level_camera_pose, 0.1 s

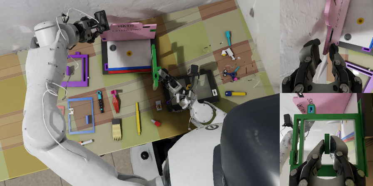R 75 1083 182, -68 -1 73, 0 100 0, 11. L -169 987 339, 48 77 42, 26 33 -91, 18. Camera 1185, -1 100 8, 100 1 0
R519771296432499573500600500011 L458747335548577542526533409018

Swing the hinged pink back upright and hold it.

R519771297432500573500600501000
